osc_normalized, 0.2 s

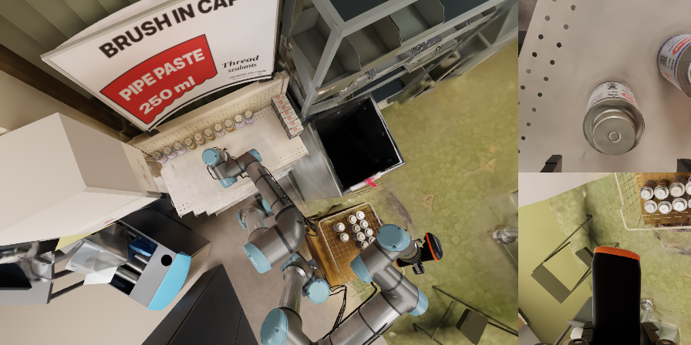R 363 -174 519, 45 -59 -67, 35 81 -48, 40. L -105 576 143, 23 10 -97, -39 92 0, 88. Camera -73 251 1365, 6 14 -99, 90 -44 -1

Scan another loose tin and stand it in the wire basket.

[0.000, 0.000, 0.000, 0.000, 0.000, 0.000, 0.99, 0.000, -0.002, -0.064, -0.014, 0.048, -0.001, -1.00]
